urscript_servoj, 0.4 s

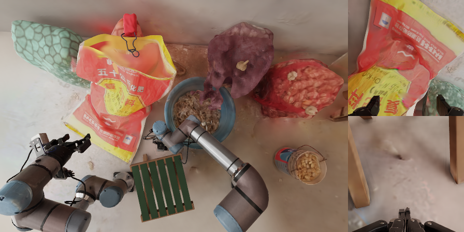R joints 135 -55 87 -104 -72 46, 267 139 52, -43 1 -90, 5 100 -1, 3. L joints 72 -127 111 -102 -82 -15, 374 486 438, 48 -1 -88, 2 100 0, 87. Camera 420 72 1095, 5 -2 -100, -2 -100 1
servoj([2.3558, -0.9593, 1.5241, -1.8133, -1.2488, 0.7962]) # right
rq_move(246) # right
servoj([1.2483, -2.2086, 1.9438, -1.7839, -1.4294, -0.2531]) # left
rq_move(1) # left

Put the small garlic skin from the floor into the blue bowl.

servoj([2.3553, -0.9671, 1.5219, -1.8091, -1.2496, 0.7953]) # right
rq_move(253) # right
